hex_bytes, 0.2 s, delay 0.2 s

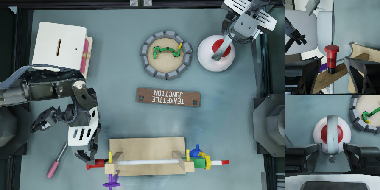R 270 738 273, -22 91 -34, -85 -1 53, 41. L -131 665 -77, 1 64 -77, -3 77 64, 41. Camera 858, 0 99 12, 100 0 0

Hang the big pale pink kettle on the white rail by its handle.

8057FE80280080080052A80080080080080080053B
